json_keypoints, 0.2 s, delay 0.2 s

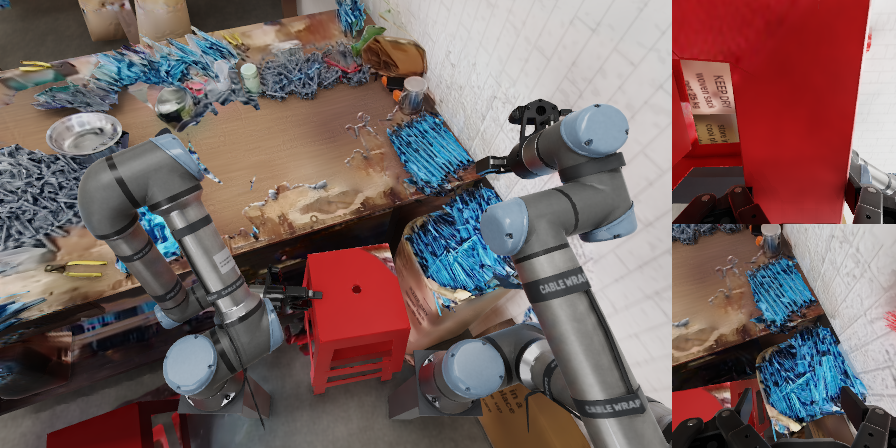R 379 -368 414, 47 -2 -88, 1 -100 3, 87. L 230 34 -22, -2 -100 0, 0 0 100, 75. Camera -152 8 1061, 51 -1 -86, 1 -100 2
{"right": {"points": [322.6, -366.1, 519.9, 377.9, -314.5, 412.3, 379.1, -421.9, 415.0]}, "left": {"points": [232.5, 154.2, -22.4, 229.7, 34.3, 25.1, 229.9, 34.2, -69.5]}}

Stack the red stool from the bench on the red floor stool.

{"left": {"points": [230.7, 153.4, -34.9, 227.7, 33.5, 19.1, 227.9, 33.3, -88.5]}}
